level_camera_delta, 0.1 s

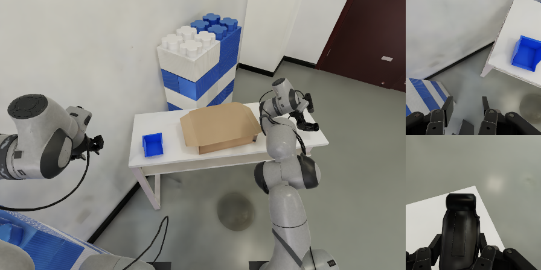R 577 861 768, 62 78 -14, -21 -1 -98, 54. L -418 599 401, -17 94 29, 86 0 50, 43. Camera 1706, -1 78 63, 100 1 0

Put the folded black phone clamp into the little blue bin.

R498499500500500500460 L500500500500500500501
